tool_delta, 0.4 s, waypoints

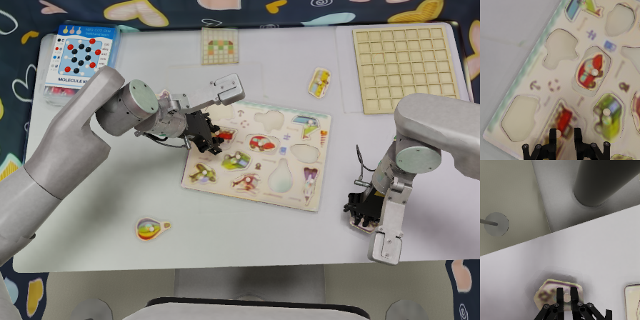R 231 796 106, -8 94 -34, -96 1 26, 8. L -62 804 287, 48 86 14, 33 -3 -94, 22. Camera 839, -1 96 28, 100 1 0

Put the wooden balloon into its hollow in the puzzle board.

R482550472482501548492 L487520459483478543501
